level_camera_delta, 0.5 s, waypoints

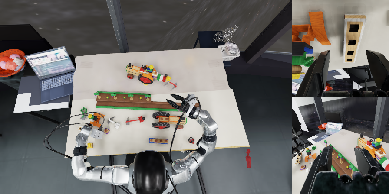R 112 694 272, -81 6 58, 59 14 80, 35. L -386 962 153, -28 95 15, -36 4 -93, 53. Camera 1031, -2 93 37, 100 2 0

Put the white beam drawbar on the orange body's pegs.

R500500500500500500499 L499509491496499499501
